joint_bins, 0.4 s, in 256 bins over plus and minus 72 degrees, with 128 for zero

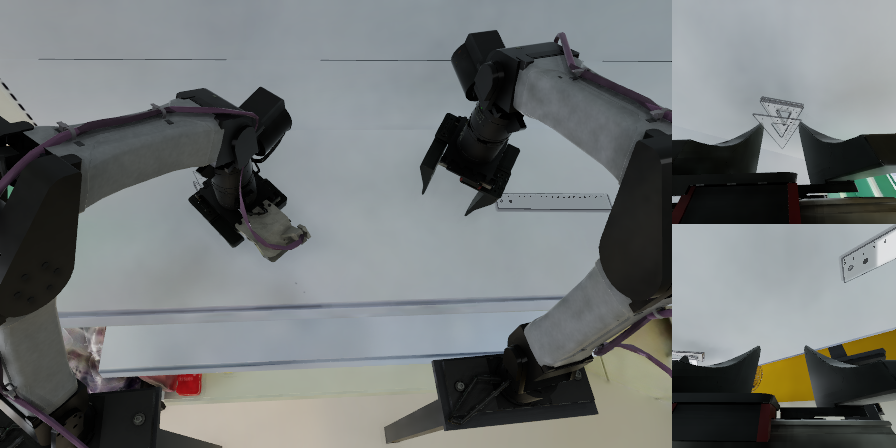R joints 8 95 70 -60 0 42, 275 -246 87, 7 1 -100, -55 -83 -5, 71. L joints -40 113 80 -56 0 100, 307 99 37, 2 0 -100, -64 77 -1, 56. Camera -82 3 713, 45 -9 -89, -10 -99 5

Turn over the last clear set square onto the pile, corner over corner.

128 128 128 128 128 128 212 128 129 128 128 128 129 149
